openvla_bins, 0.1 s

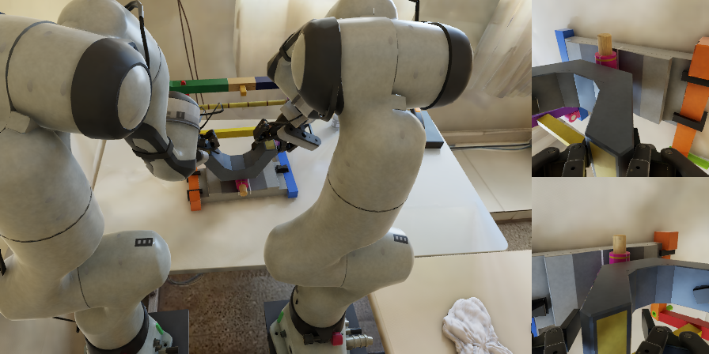R -7 -78 1106, -58 53 62, -81 -26 -53, 67. L -160 -67 1081, 38 19 90, -85 45 26, 40. Camera 922, 7 -67 -74

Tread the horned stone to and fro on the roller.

128 128 128 128 128 128 192 128 128 128 128 128 128 2
